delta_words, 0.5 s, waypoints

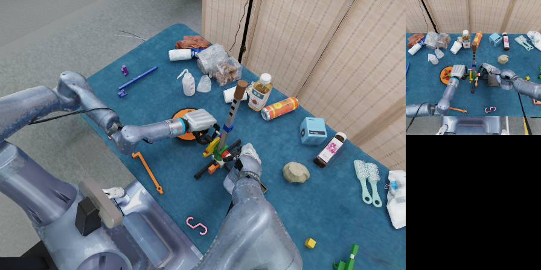R 86 759 310, -72 63 30, 65 45 61, 29, tips -8 95 117, -22 122 143, -24 79 88, -41 80 80, -57 82 66. L 25 760 375, 36 86 -36, 76 -4 64, 21, tips -1 98 117, 19 118 148, 19 78 80, 37 82 73, 54 83 64. Camera 850, 0 89 46, 100 0 0

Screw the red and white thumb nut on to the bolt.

R left 1 down 2 tipnear 10 cw 1 tipleft 11 close 29t500500501i500501500r500500500 L right 0 ccw 1 close 21t500500501i500499500
